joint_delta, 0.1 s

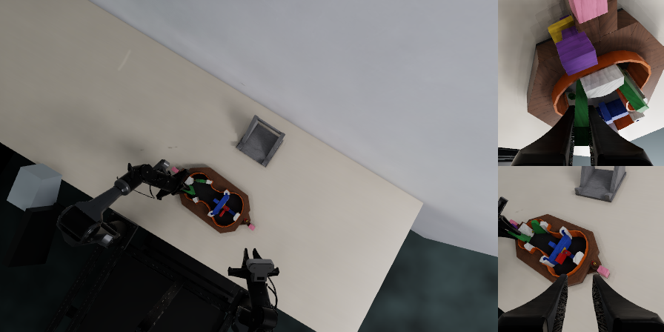R joints 6 54 -45 31 54 -26, 225 -184 245, 50 48 -72, 42 -86 -28, 24. L joints -7 100 -47 -51 47 -34, 282 146 72, 6 -56 -83, 90 -34 29, 11. Camera 399 -84 1314, 7 5 -100, 50 -86 -1

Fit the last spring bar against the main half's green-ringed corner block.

R500500500500500500501 L477484511514466481489
